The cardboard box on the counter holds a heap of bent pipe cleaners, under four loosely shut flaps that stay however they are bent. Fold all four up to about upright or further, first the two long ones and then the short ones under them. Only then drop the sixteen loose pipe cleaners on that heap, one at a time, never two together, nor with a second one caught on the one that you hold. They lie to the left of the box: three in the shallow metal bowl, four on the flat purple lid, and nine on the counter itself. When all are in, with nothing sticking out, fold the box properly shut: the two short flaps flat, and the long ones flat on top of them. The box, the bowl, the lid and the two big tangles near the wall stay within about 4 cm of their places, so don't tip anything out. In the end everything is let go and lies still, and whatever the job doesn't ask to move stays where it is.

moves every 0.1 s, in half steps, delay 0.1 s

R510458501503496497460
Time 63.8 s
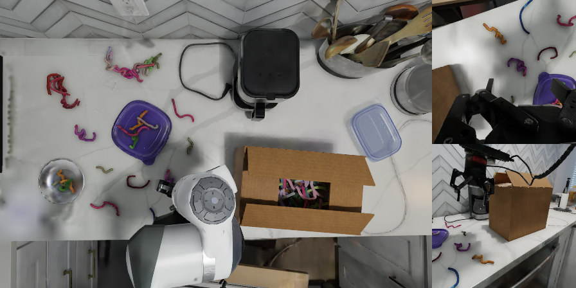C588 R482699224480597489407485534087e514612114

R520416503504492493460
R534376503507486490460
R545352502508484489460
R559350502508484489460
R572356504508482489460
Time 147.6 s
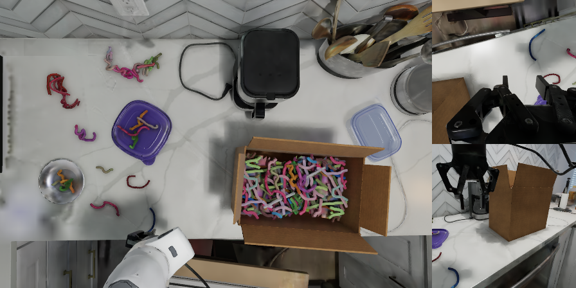C588 R472695199503600501403503524047e509617084

R446576483499510507500
R453562485497508506500
R453568485496508507500
R452572486497510509500
R449582486497510509500
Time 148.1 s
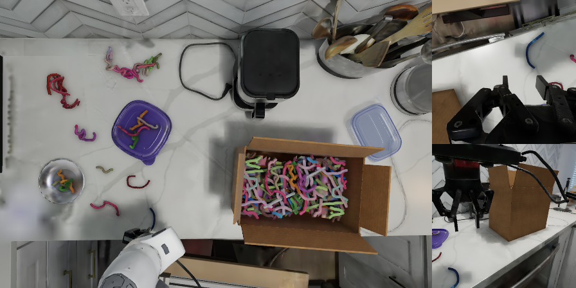C588 R466709197503600502404503527047e508617086

R456566488496508507500
R457570486496508507500
R459574488496508507500
R459582488496508507500
R462570488496508507500
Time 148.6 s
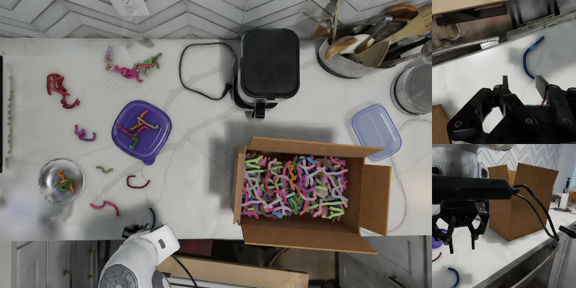C588 R462723196503600502405502530047e506616091

R466562489496506507500
R470554493496506507500
R473548493496506507500
R474542495496506507500
R477534495496506504500
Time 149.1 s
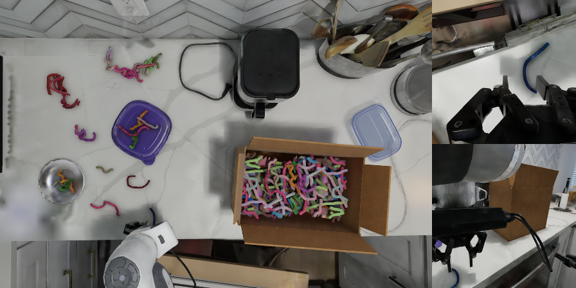C588 R460734195502600502405502531047e505614097

R479528496496506504500
R480522497496504504500
R484520499497504503500
R486520500497504503500
R489520500
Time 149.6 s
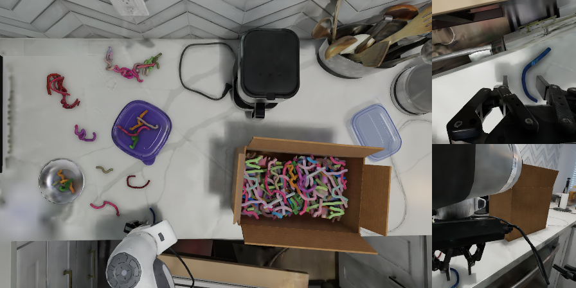C588 R458740194501600501405501531047e505614102

R489516500
R489510500
R490506501
R490502501
R492500500
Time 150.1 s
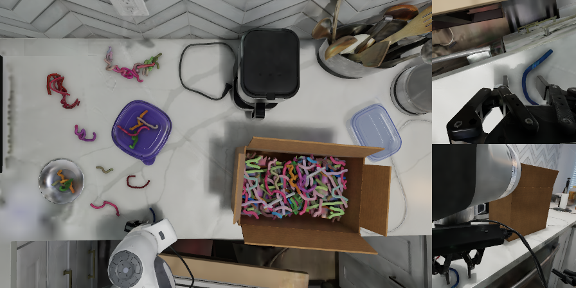C588 R458742194501600501405501531047e505614104

R492500500
R492500500
R492500500
R492500500
R494500500
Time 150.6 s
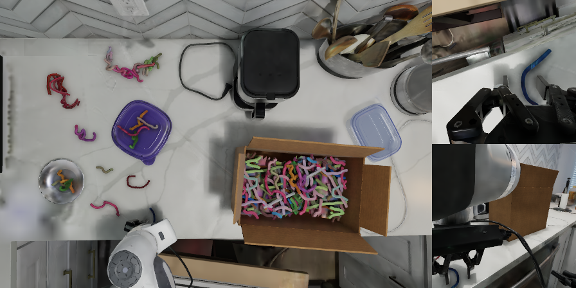C588 R458742194501600500406500533047e505614104

hold
hold
hold
hold
hold
R501500499500500500460
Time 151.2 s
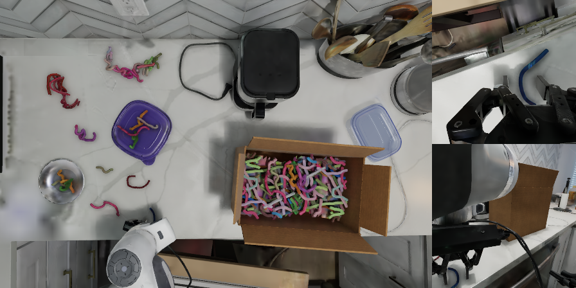C588 R457742195500600500406500533047e505614105

R501500499500500500460
R501502496500500500460
R501504496500500500466
R504500493500500500476
R504500493499500499486
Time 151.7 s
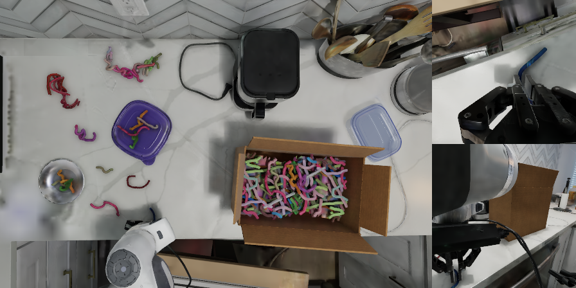C588 R456741195500600501405500533014e505614105

R504500493
R504500493
R504500493
R504500493
R504500493
R504500493
R504500493
R517452497
R530406504
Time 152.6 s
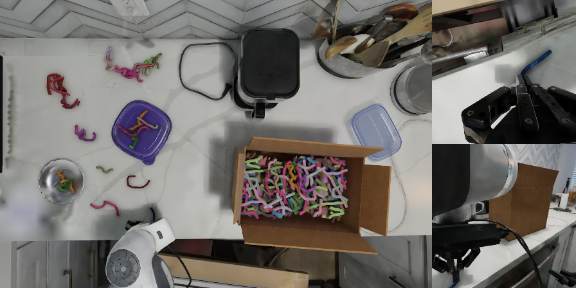C588 R457741195500600500405500533004e505614105

R540364517
R544336527506498506496
R550328526506496506496
R553332524506494506496
R555338524506494506496
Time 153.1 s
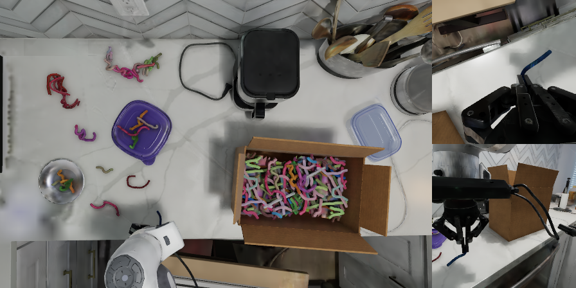C588 R465719196502600498407503536004e507615092

R561342526506494503496
R567346529506494503496
R571346533503494503496
R575348535503492503496
R579350536503492503496
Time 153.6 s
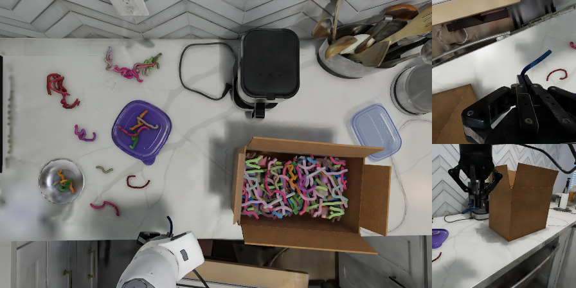C588 R477691198501600499407502536004e510617083

R585356539503492503496
R588358539503494503496
R595366543501494501496
R601372549501492501496
R599398553501492501496
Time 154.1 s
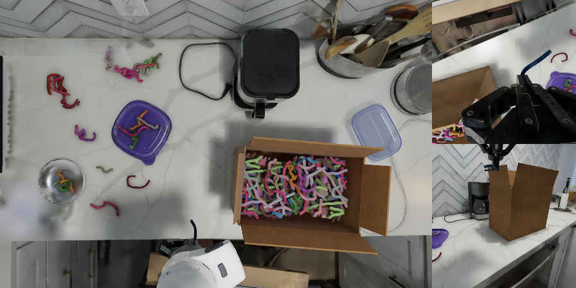C588 R493666202501600500407501536004e511617085

R592420554501492501496
R588436553501492501496
R565454545501492501496
R567466546501492501496
R575474549501492501496
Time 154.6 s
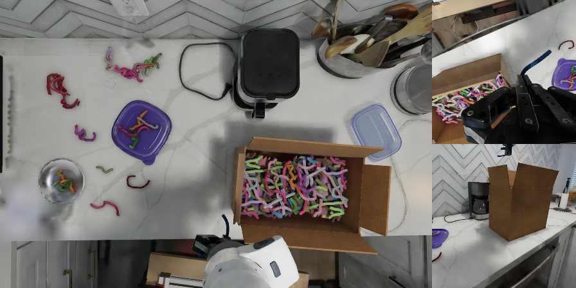C588 R509654207500600500407501537004e512615092

R588478553501492501496
R574482547501492501496
R573496549501492501496
R574508550503492500496
R582516556503492500496
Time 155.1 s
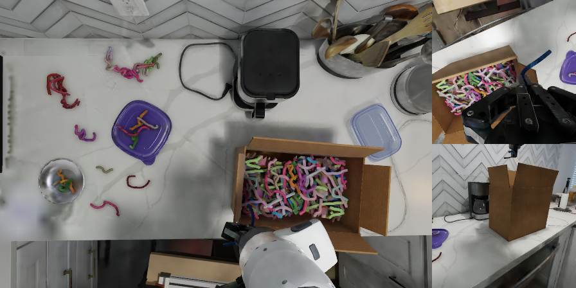C588 R522654213500600498407501537004e514613098

R570512552506492500496
R568522556506492500496
R567532557507492499496
R571542562508492500496
R560536553508492500496
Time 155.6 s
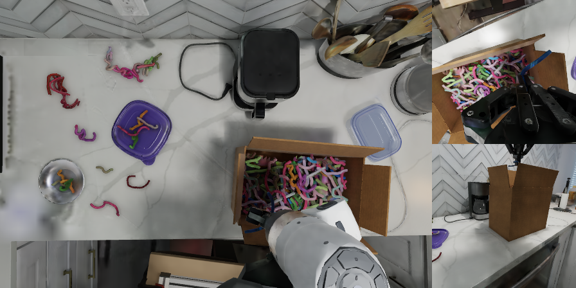C588 R533660218500600497407501536004e516613104

R558548549508492500496
R557558545507492499496
R557568542507492499496
R548558536507492499496
R541554532508492500496
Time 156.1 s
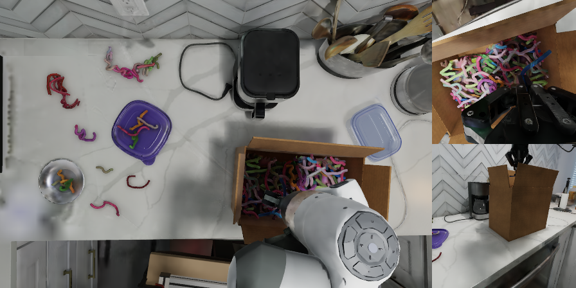C588 R542671224500600496407501536004e517612110

R534546528510492499496
R530542524510492499496
R527536521510492499496
R526530520510494499496
R526524520510494499496
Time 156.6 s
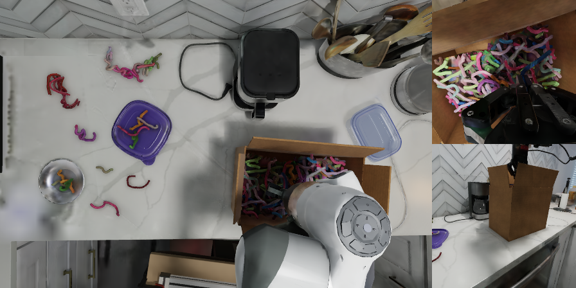C588 R545680226500600496407501536004e518612112

R524520518510494499496
R524518518508492500496
R524516518507492499496
R526516520508492500496
R523512520510494499496
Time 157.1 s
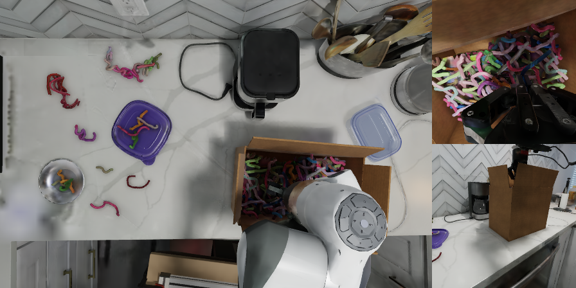C588 R546684227499600496407501536004e518612112

R521508518510494499496
R519502518510494499496
R517500517510494499496
R517498517510494499496
R519498515507494499496
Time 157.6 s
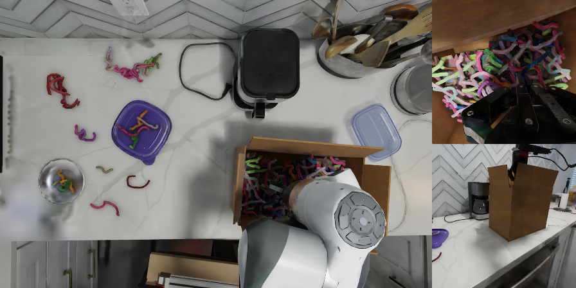C588 R547685228500600497407501536004e518612113

R514498511507494499496
R510498507
R504500504
hold
hold
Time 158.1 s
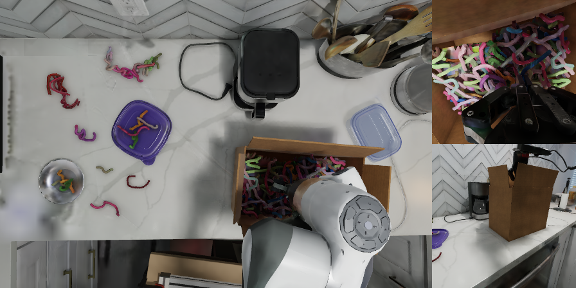C588 R549685229500600500406500533004e518612113

hold
hold
hold
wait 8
R475458497499500501530
R450414496499500501530
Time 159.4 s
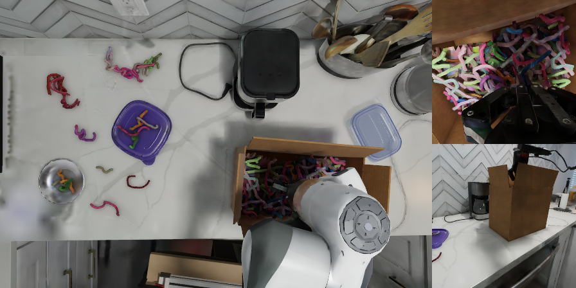C588 R549685229501600500406500533005e518612112

R425376494499508501528
R408354494499518501518
R395358492499530501509
R390368492496536501500
R391402494494534503500
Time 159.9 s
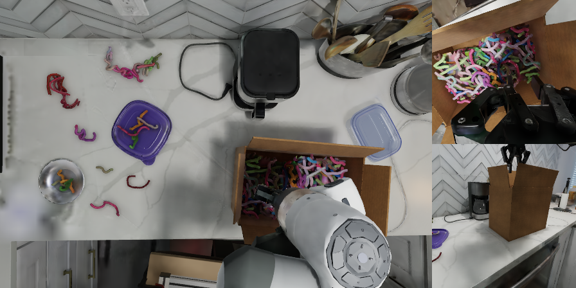C588 R536664227501600502408500539035e516612109

R397430497494532503500
R402452499494530503500
R426470501493524501500
R425486499493522501500
R417498499494524503500
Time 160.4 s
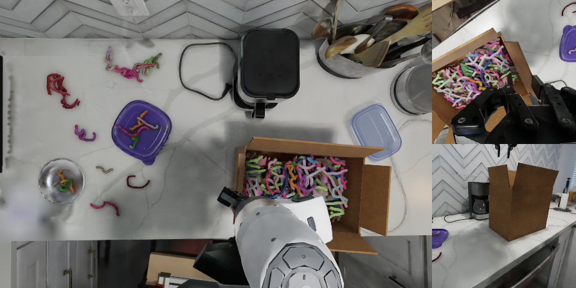C588 R518652226501600503415500553035e514612108

R404508498494526503500
R421508498494522503500
R421520498494522503500
R422534499494522503500
R414546499494524503500
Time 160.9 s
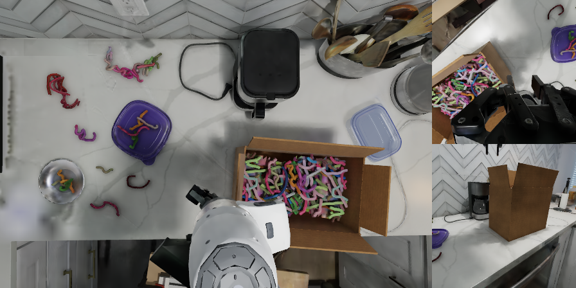C588 R505653226501600502421500561035e513613108

R428540502497522503500
R429546503499522501500
R429552503499524501500
R422560502499526501500
R432550501497522503500
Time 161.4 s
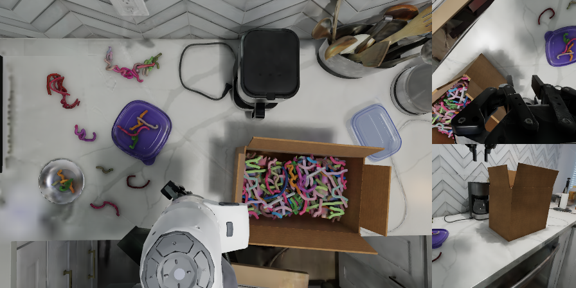C588 R491662225502600501429501571035e511613107

R435554501499522504500
R434560502499524504500
R428568502500526503500
R438558501499522501500
R438562501499522501500
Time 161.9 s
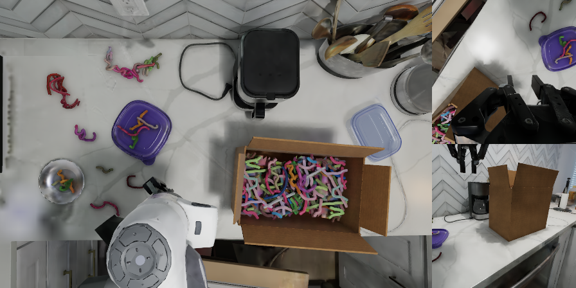C588 R481671225501600501437500578035e510613107

R438566501497524503500
R434574502497526503500
R443562500497522503500
R443566500497522503500
R443568500499522504500
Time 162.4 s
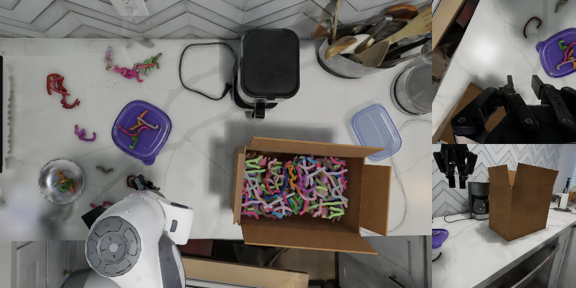C588 R471684225502600501447500585035e508613109

R438578501499524504500
R446566500497522503500
R448568499497522503500
R449572500497524503500
R446582500499524501500
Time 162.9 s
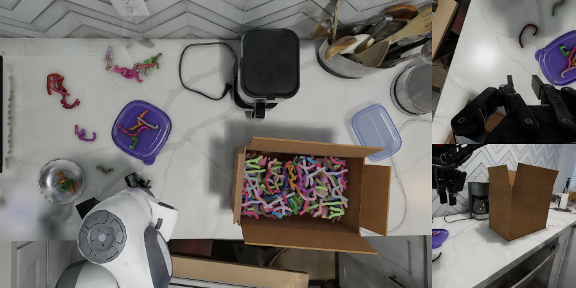C588 R463696224501600501457500590035e507613112

R453570502499520501500
R456574502499520501500
R459576505500522500500
R458586503499526499500
R462572502499522499500
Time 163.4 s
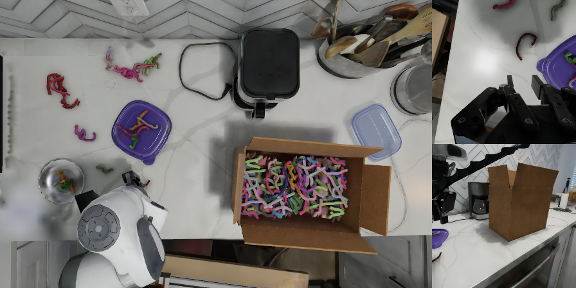C588 R456710224500600501468499595035e507613118

R465576502497518500500
R466580503499518501500
R466588503500518500500
R469576503499516499500
R473570502497510500500
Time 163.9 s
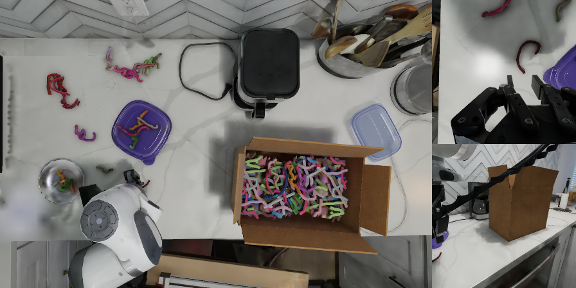C588 R452725224500600501477499597035e507614125

R476560504499508501500
R479554504499506501500
R482546504
R482540502
R482532502
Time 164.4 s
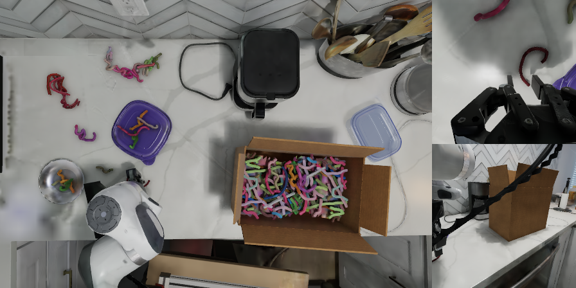C588 R450735224500600500479500598035e507616132

R484528502
R484526502
R484524502
R484524502
R486520503
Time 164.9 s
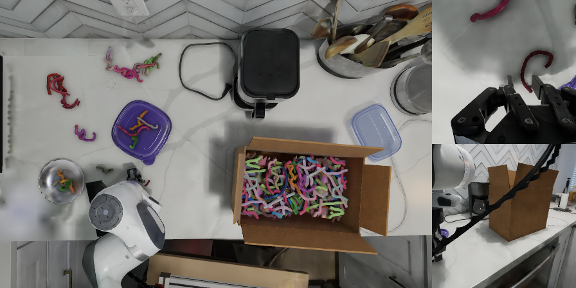C588 R449739224500600500479500598035e507617135

R486516503
R487510502
R489508503
R489506503
R489506503
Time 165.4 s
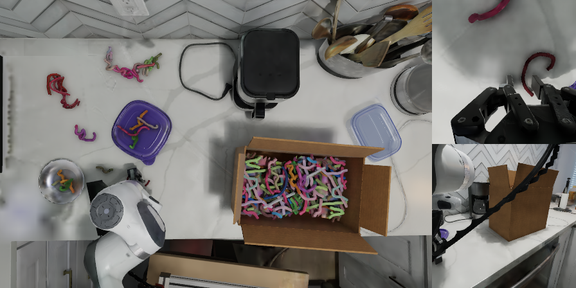C588 R449741224500600500479500598035e507617136

R489504503
R492502503
R493500504
R496500504
R499500504
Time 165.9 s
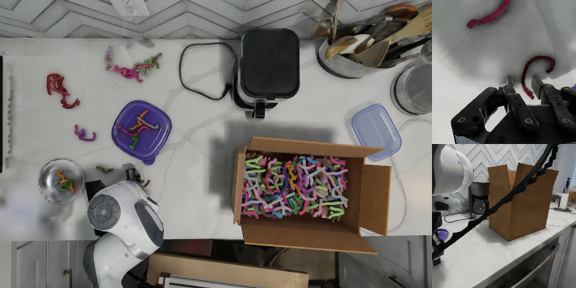C588 R448742224500600500481500598035e507617137

hold
hold
hold
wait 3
R501500499499500499465
R501500499499500499465
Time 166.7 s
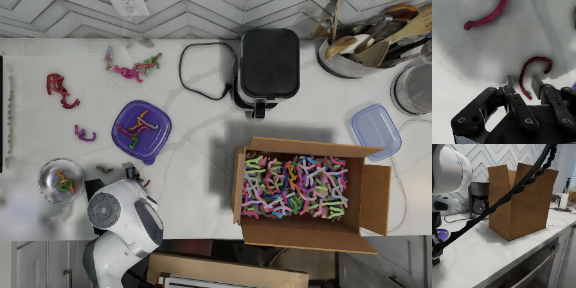C588 R447742224499600500482500598035e507618138

R501502499499500499469
R503496494499500499479
R503496494499500499489
R501496493
R501496493
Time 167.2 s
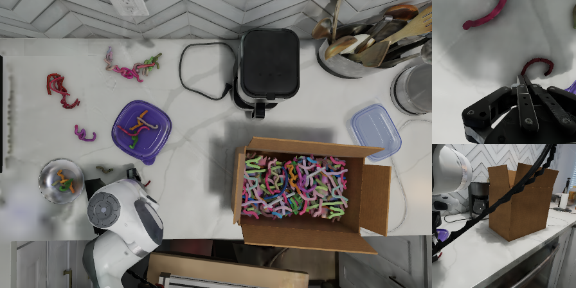C588 R447741224500600500482500598003e507618138

R501496493
R501496493
R501496493
R503496494
R501496496
R514452497
R528410497
R547370501
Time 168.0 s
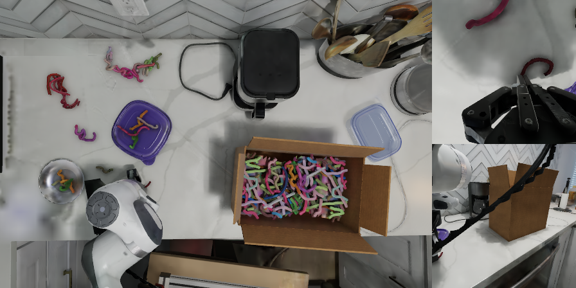C588 R448740224501600498482502598003e507617136

R559350502
R572346501504496501498
R576352499504496501497
R579358499503496503497
R579364499503496503497
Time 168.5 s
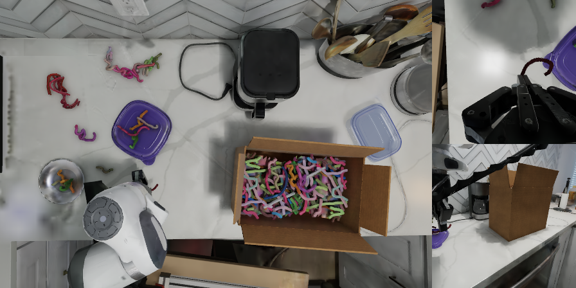C588 R457716224502600499484501599003e507614121

R581368501501494504497
R581370501501494504497
R581372501501494504498
R581374504501496504498
R581378504501496504497
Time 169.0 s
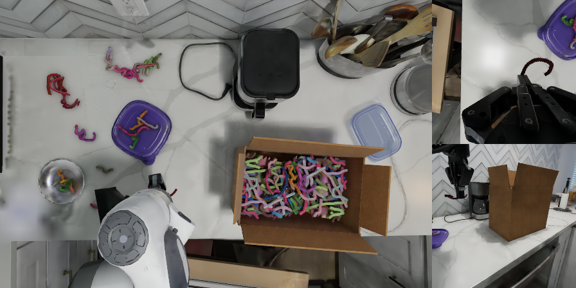C588 R475689224502600500483501599003e509613109

R583380504501496504498
R589382506500494506498
R593384508500494503497
R600392509500494503497
R608398510
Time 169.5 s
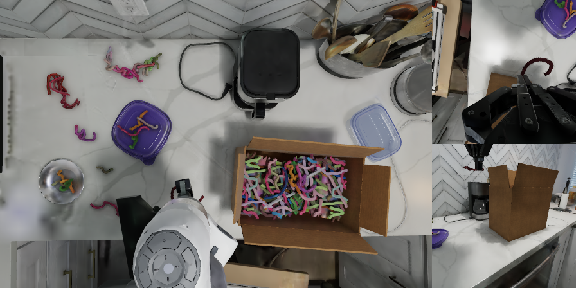C588 R492666223501600499484501599003e510613105

R606420512
R603440515
R596456516
R568474516
R571490519
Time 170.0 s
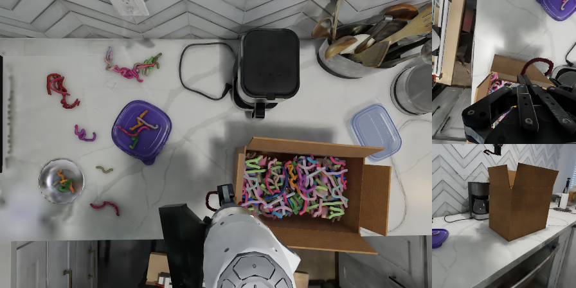C588 R509652222500600500484500599003e512613106

R578500518
R595506518
R575504515
R574516516
R574528516501494499498
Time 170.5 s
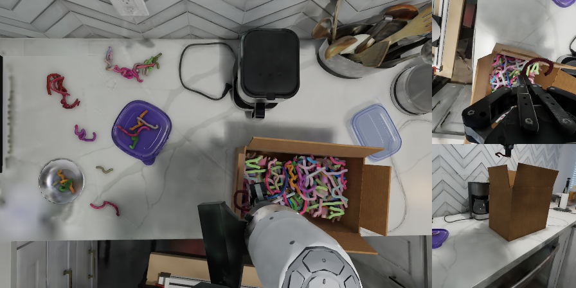C588 R524652223499600499484501599003e513612108

R585540516503494497498
R569536518503494497498
R569548518506494497498
R567558518506494497498
R574568516506496497498
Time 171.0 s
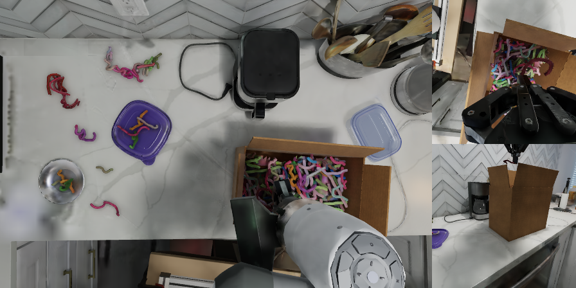C588 R535657224499600498484502599003e515612109

R560556514506496497498
R560562514506494497498
R560568514506494497498
R562574511504494496498
R554564511504494496498
